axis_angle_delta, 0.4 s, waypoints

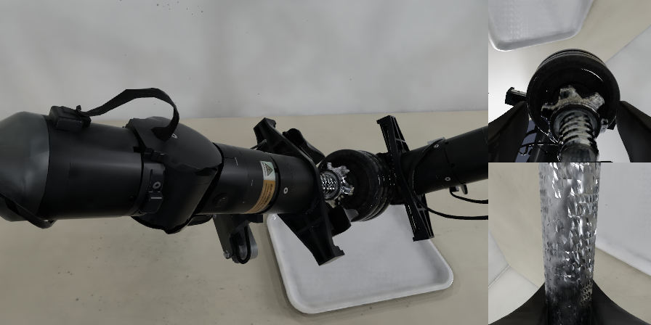R 340 -174 135, 31 68 -67, -83 -15 -53, 21. L 282 -109 201, 47 -69 -55, 88 34 33, 74. Camera 7 -10 487, 75 0 -66, -2 -100 -2

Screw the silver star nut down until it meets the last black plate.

right position: 0.4 0.4 1.2; rotation: 0.88 -0.39 -0.27 1.7; gripper: 0.0
left position: 0.2 -0.3 0.4; rotation: -0.47 0.70 0.54 120.9; gripper: 7.5
